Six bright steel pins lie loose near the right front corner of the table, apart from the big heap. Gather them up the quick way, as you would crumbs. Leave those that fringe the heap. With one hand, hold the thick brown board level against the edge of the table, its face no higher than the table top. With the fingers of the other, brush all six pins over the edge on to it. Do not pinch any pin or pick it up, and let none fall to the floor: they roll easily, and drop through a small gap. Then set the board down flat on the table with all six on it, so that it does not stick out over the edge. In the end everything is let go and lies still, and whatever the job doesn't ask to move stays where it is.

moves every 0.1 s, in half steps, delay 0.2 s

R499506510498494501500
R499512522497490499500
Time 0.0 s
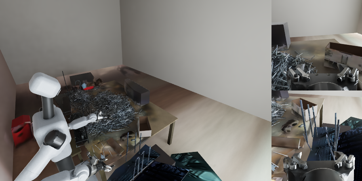C527 R449759428545560566582502442088e337704331 L438761586584528547549501413088e296751509

R500524542495480499500
R497532558495472499500e601504467
R499522540496480500500e580494473
R498526539496482500500
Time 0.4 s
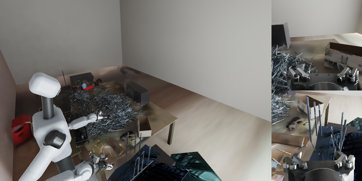C527 R449762434538561569588500452088e346705329 L438761586584528547549501413088e296751509

R498532555493476500500
R501528548495478499500e596502489
R501528548495476499500e601496493
R498536555493472500500
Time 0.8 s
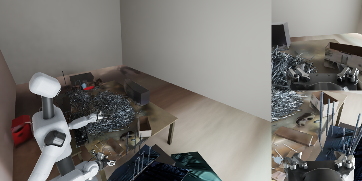C527 R448768444527564572594498466088e364706325 L438761586584528547549501413088e296751509

R500526547495478499500
R500528547495478499500
R496534556493472500500e615496524
R502526546493478500500e600492522
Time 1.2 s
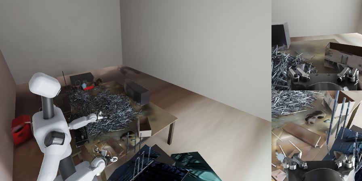C527 R447774454515567573598496483088e384706326 L438761586584528547549501413088e296751509

R504528545493478500500
R499534557493472500500
R506526548495478499500
R506526548495478499500
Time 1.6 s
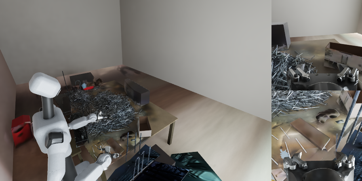C527 R446780465501571571600496502088e402707332 L438761586584528547549501413088e296751509

R501534556495474499500
R506526548495480499500
R504526549495478499500e548528560
R502530557493472500500
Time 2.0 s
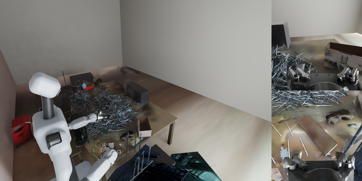C527 R446787475490574567598496520088e414714343 L438761586584528547549501413088e296751509

R504526549496478500500
R508526551496480500500
R502534555493474500500
R502524550495478499500
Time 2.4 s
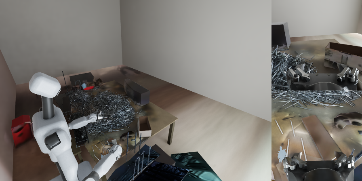C527 R445791484480576562594496535088e422720355 L438761586584528547549501413088e296751509

R506526548495480499500
R503532552495476499500
R502528550495478499500
R506524536495482499500
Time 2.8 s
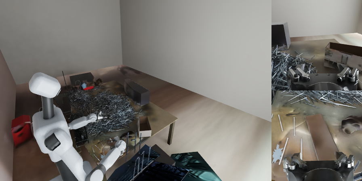C527 R445798495469579553585498553088e430725372 L438761586584528547549501413088e296751509

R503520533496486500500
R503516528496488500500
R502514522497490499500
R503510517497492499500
